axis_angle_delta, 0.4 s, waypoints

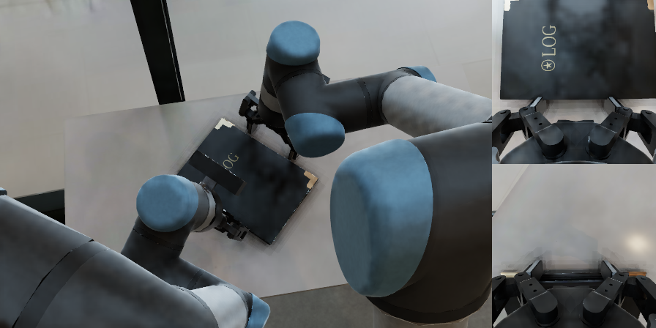R 556 -70 13, -8 9 -99, -73 -68 0, 85. L 439 57 13, 22 -24 -95, -73 -69 0, 85. Camera 100 70 1029, 38 -8 -92, -19 -98 0

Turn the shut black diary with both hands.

right position: 1.0 3.5 -0.2; rotation: 0.00 0.03 1.00 15.5
left position: -1.9 -0.2 0.4; rotation: 0.06 0.06 1.00 15.2
